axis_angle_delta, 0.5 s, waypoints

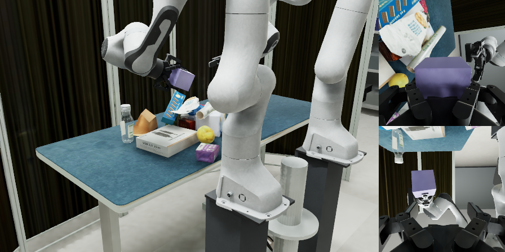R 376 -55 305, -4 99 -16, -100 -4 2, 85. L 434 103 269, -14 -89 -42, -15 -41 90, 65. Camera -605 1005 564, 69 -64 -34, -68 -74 0

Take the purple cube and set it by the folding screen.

right position: 2.1 2.3 -1.5; rotation: 0.99 -0.10 0.03 6.9
left position: -2.7 -4.0 2.1; rotation: -0.90 0.17 0.41 19.8; gripper: 6.5
